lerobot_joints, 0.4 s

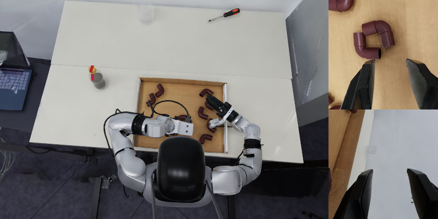R joints -20 -42 3 22 -71 -55 -25, 330 -128 119, 61 79 -1, -11 10 99, 37. L joints -70 36 -56 -42 -44 90 -21, 209 -5 76, 15 -39 -91, -97 11 -21, 36. Camera -24 53 1003, 32 0 -95, 5 -100 2
{"right_j1.pos": -19.9, "right_j2.pos": -42.2, "right_j3.pos": 3.2, "right_j4.pos": 22.3, "right_j5.pos": -70.5, "right_j6.pos": -55.4, "right_j7.pos": -24.7, "right_grip.pos": 46, "left_j1.pos": -70.1, "left_j2.pos": 35.7, "left_j3.pos": -55.9, "left_j4.pos": -42.3, "left_j5.pos": -44.4, "left_j6.pos": 90.0, "left_j7.pos": -21.2, "left_grip.pos": 44}

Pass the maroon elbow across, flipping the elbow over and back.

{"right_j1.pos": -19.9, "right_j2.pos": -42.2, "right_j3.pos": 3.2, "right_j4.pos": 22.3, "right_j5.pos": -70.5, "right_j6.pos": -55.4, "right_j7.pos": -24.7, "right_grip.pos": 47, "left_j1.pos": -88.5, "left_j2.pos": 12.5, "left_j3.pos": -69.7, "left_j4.pos": 3.3, "left_j5.pos": -74.0, "left_j6.pos": 90.8, "left_j7.pos": -2.6, "left_grip.pos": 44}
